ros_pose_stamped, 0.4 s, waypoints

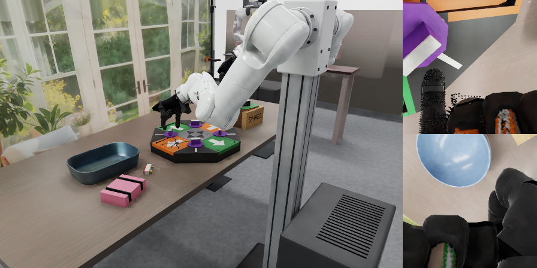R 475 -318 201, -24 12 -96, -95 -23 20, 0, tips 6 -151 185, 8 -140 174, 0 -131 118, 8 -123 102, 20 -127 101. L 525 47 79, -11 -7 -99, 83 54 -13, 37, tips -37 136 192, -18 174 187, -19 132 96, -3 134 89, 8 132 78. Camera -325 938 550, 56 -73 -38, -79 -61 0
right_pose: {position: {x: 0.4753, y: -0.3178, z: 0.2006}, orientation: {x: 0.775, y: -0.618, z: -0.129, w: 0.028}}
right_gripper: {position: 0.0000}
right_thumb: {thumb_x: 0.0063, thumb_y: -0.1510, thumb_z: 0.1850}
right_index: {index_x: 0.0083, index_y: -0.1405, index_z: 0.1735}
right_middle: {middle_x: 0.0003, middle_y: -0.1313, middle_z: 0.1184}
right_ring: {ring_x: 0.0084, ring_y: -0.1231, ring_z: 0.1024}
right_little: {little_x: 0.0202, little_y: -0.1269, little_z: 0.1009}
left_pose: {position: {x: 0.5254, y: 0.0471, z: 0.0793}, orientation: {x: -0.474, y: -0.878, z: 0.058, w: 0.034}}
left_gripper: {position: 0.0370}
left_thumb: {thumb_x: -0.0373, thumb_y: 0.1363, thumb_z: 0.1915}
left_index: {index_x: -0.0181, index_y: 0.1744, index_z: 0.1869}
left_middle: {middle_x: -0.0185, middle_y: 0.1323, middle_z: 0.0961}
left_ring: {ring_x: -0.0034, ring_y: 0.1338, ring_z: 0.0888}
left_little: {little_x: 0.0085, little_y: 0.1320, little_z: 0.0776}

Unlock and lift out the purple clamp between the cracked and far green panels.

right_pose: {position: {x: 0.4754, y: -0.3176, z: 0.2007}, orientation: {x: 0.775, y: -0.618, z: -0.129, w: 0.028}}
right_thumb: {thumb_x: 0.0061, thumb_y: -0.1510, thumb_z: 0.1850}
right_index: {index_x: 0.0083, index_y: -0.1405, index_z: 0.1736}
left_pose: {position: {x: 0.5259, y: 0.0464, z: 0.0653}, orientation: {x: -0.474, y: -0.878, z: 0.059, w: 0.034}}
left_gripper: {position: 0.0357}
left_thumb: {thumb_x: -0.0374, thumb_y: 0.1362, thumb_z: 0.1915}
